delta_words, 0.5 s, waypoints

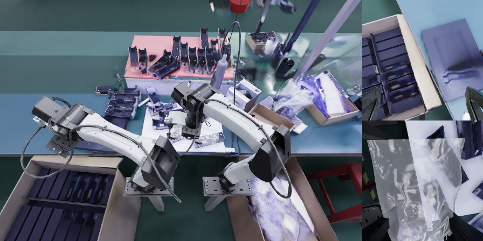R 42 660 369, -11 99 6, 16 -4 99, 50. L -387 594 308, -53 82 22, 40 0 92, 98. Camera 843, 1 84 54, 100 -1 0

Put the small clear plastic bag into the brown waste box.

R right 199 down 1 near 41 tipaway 5 cw 17 tipright 3 close 4 L right 86 up 8 away 86 tipnear 1 cw 28 tipright 1
